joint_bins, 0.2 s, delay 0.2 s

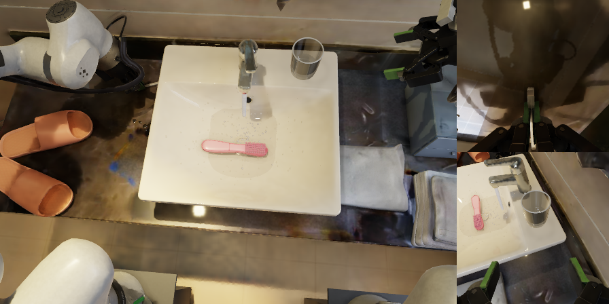R joints 78 -37 -86 -131 18 134 -93, 547 -275 286, 21 74 -64, 96 -28 0, 91. L joints 57 48 -49 -116 41 145 -125, 599 348 17, 7 -20 -98, 94 35 0, 7. Camera 82 0 918, 34 7 -94, 9 -100 -4

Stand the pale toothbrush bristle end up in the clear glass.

128 128 128 128 128 128 128 254 127 127 129 128 128 128 128 0
